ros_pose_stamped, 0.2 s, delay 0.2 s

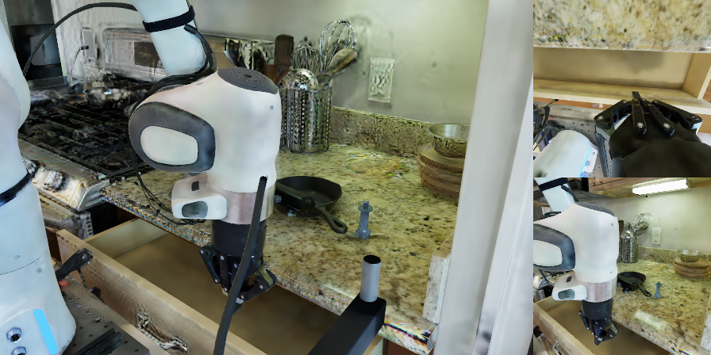R 230 -191 -15, 2 13 -99, 9 -99 -12, 2. Camera -149 -602 415, 68 62 -38, 67 -74 0
pose: {position: {x: 0.2304, y: -0.1906, z: -0.0152}, orientation: {x: -0.997, y: -0.042, z: -0.015, w: 0.063}}
gripper: {position: 0.0020}

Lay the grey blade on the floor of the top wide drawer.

pose: {position: {x: 0.3003, y: -0.2002, z: 0.0976}, orientation: {x: -0.989, y: -0.146, z: -0.004, w: 0.011}}
gripper: {position: 0.0434}
